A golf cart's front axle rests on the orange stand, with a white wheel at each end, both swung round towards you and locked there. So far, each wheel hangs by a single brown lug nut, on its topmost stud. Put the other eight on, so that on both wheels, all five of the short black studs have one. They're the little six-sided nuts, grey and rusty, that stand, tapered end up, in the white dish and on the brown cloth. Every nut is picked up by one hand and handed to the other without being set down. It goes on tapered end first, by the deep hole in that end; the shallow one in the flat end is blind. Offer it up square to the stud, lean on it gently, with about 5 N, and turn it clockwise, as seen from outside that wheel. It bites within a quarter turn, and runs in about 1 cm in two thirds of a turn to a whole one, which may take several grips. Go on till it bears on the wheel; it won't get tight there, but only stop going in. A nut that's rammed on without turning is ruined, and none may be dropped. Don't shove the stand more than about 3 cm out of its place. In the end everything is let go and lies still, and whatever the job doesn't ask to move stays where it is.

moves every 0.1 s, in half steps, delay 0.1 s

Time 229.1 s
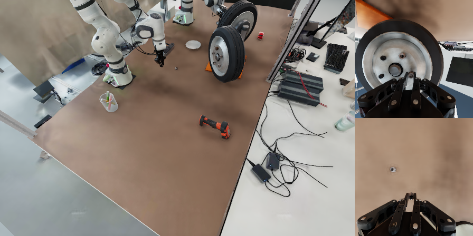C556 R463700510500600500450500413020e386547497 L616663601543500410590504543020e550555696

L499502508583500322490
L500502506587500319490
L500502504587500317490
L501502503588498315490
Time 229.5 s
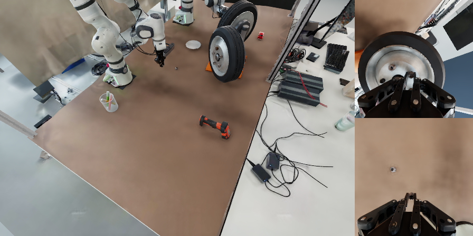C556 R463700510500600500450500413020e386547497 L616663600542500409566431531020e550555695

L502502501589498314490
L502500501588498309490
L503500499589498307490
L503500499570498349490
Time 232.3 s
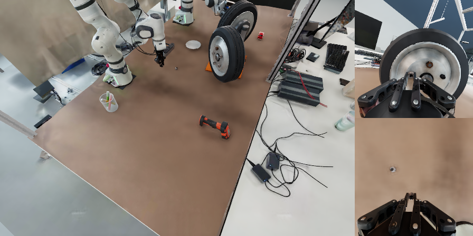C556 R463700510500600500450500413020e386547497 L617663600541500409414468461020e549555694

L504500495508498480490e501502496
L504500495504498489490
L504500495503496493490
L504500495502496494490
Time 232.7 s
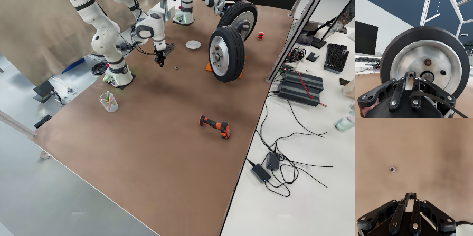C556 R463700510500600500450500413020e386547497 L617663600541500409411479460020e549555694

L504502495
L504502495
L504502495
L504502495
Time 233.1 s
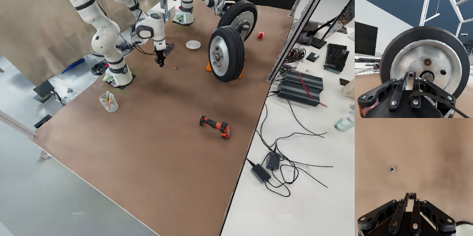C556 R463700510500600500450500413020e386547497 L617663600541500409411480459020e549555694

L504502495
L504502495501496498522
L504502495501496498522
L504502495501496498522
L502502501501498498514
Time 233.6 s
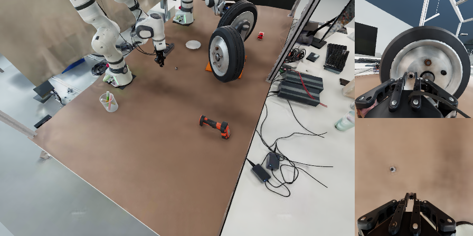C556 R463700510500600500450500413020e386547497 L618663599542500409411480459032e550555694

L499502504501498498505
L497502507
L497500507
L497498507
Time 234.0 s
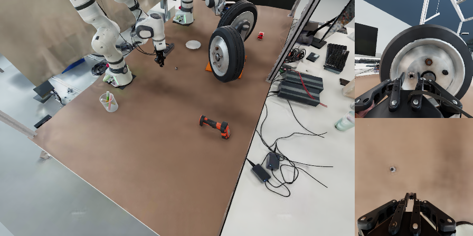C556 R463700510500600500450500413020e386547497 L618664598543500409411481458042e550555693

L497498507
L497498507
L496496505
L496496505
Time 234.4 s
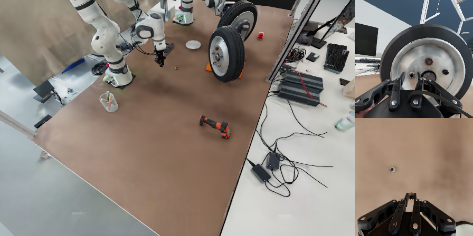C556 R463700510500600500450500413020e386547497 L618664599543500410411481458042e550555693

R503484503512498498490 L492494510
R506470507520494497490 L492494516
R516446519535490494490 L485492526
R524428531545488490490 L482488534
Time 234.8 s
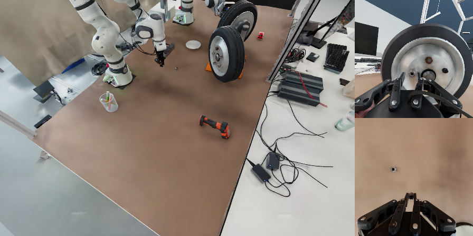C556 R464699510500600505451504413020e385547496 L618665600543501410411481457042e550555694

R535416546549488489490 L480486533
R542412557549490489490 L482484529
R538422556542492491490 L484484524
R541428559542494491490 L488484515481504531500
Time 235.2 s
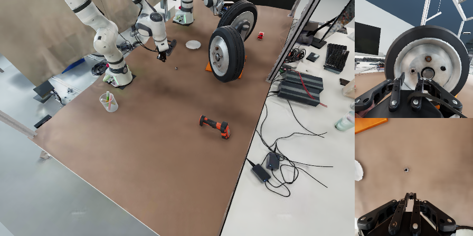C556 R469689514503596527456525414020e380547491 L616665604544501410412481456042e549555695

R544432563542494491490 L490484509466504564500
R543440560540496492490 L493484506460504579500
R548440562540496492490 L489484513468510565500
R551442566540498490490 L482486519478516545500
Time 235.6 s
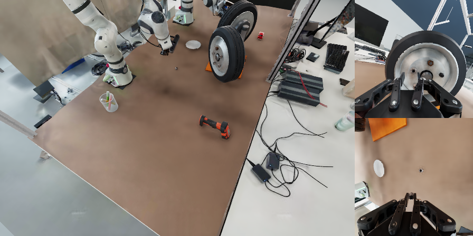C556 R476679522507589545460543419020e379547489 L615665605544501410421454460042e548554696

R551450561538500491490 L480486524484518530500
R555454563540502492490 L467484530487520527500
R559456562540502492490 L454482534487524527500
R556462559537502493490 L450480534488524525500
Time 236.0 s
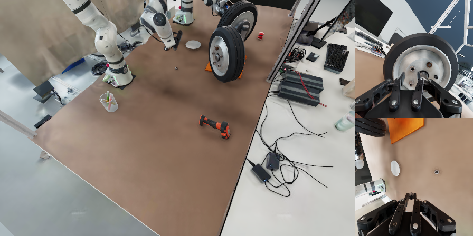C556 R483670531512579561464560429020e381547487 L612665608537501407427439470042e548554698

R561462558536504491490 L433476529488526525500
R562462561537506489490 L418472523489526528500
R559466558534506490490 L415472518490524526500
R557470557532508489490 L408468509492524527500
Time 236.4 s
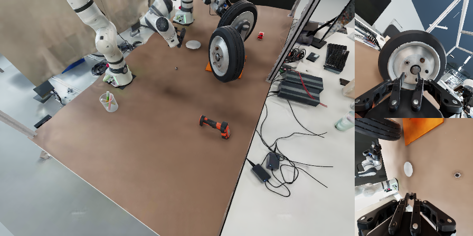C556 R491663540517565574467575442020e386546487 L603664611526501403432429481042e547552700

R558474555530508488490 L404466503492524525500
R558474555531510487490 L398466496493526528500
R544484541523508492490 L419470494494520521500
R545486539521508491490 L415470486496520520500
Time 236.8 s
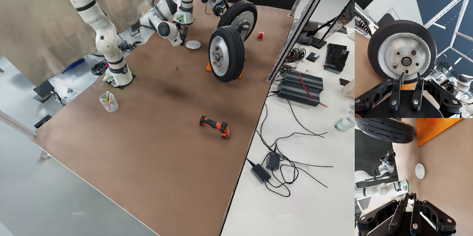C556 R498657548524551583472585456020e392546487 L591662611516501401439422489042e542550703

R548486543523510490490 L411470480496522522500
R553480551527510485490 L400470475497526525500
R542492540519508490490 L419472481496522520500
R539498537519510490490 L420472479498522521500
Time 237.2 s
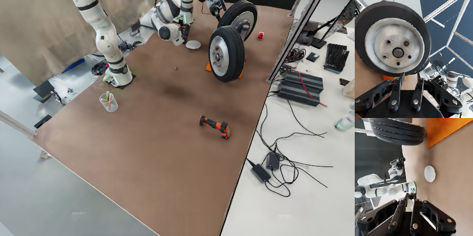C556 R504652555531538587477592468020e397547488 L579660608507501400446416496042e537549704

R540498540520510488490 L417472476498522521500
R541496544524512484490 L405472469499524523500
R532504534517510490490 L423476476499520519500
R527510530517510490490 L425476472501520520500
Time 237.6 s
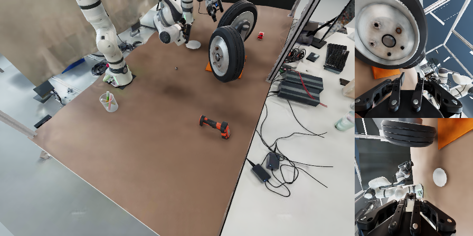C556 R510649560537525589484597480020e402548490 L568658605498500400454411501042e533548704

R525512529518510488490 L424476470502520522500
R526510532519510484490 L414474462503524525500
R519516527515508489490 L431478468503518519500
R515520523513508490490 L432480465505518519500
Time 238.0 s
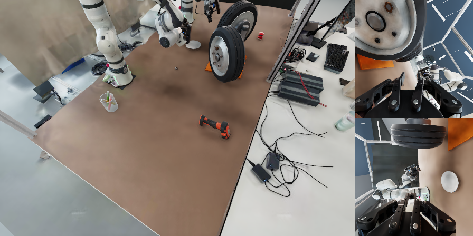C556 R513647564543512590492599491020e408549491 L556656600487499401463407506042e529547704

R512520520513508490490 L432482460507518520500
R512518520513508490490 L422482452508522523500
R507520516509506495490 L441484459508516518500
R504522512 L441484453508518518500
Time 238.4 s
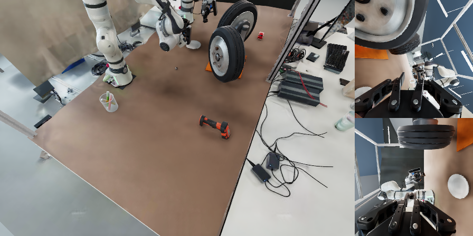C556 R515646566546501589500600499020e413550492 L545654596478499402472404507042e526547704

R501522509 L440484446509518521500
R500518506 L430482438511520522500
R500516506 L446486446509516516500
R500518506 L444488441510518519500
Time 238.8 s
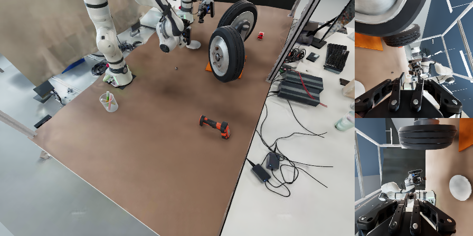C556 R516647567547499588501600500020e415551493 L535652590470499405481402507042e525547703

R498518506 L443490439511520522500
R499516504 L436492429513522522500
R500512500 L437496426513522522500
R503506497 L444500429512520520500
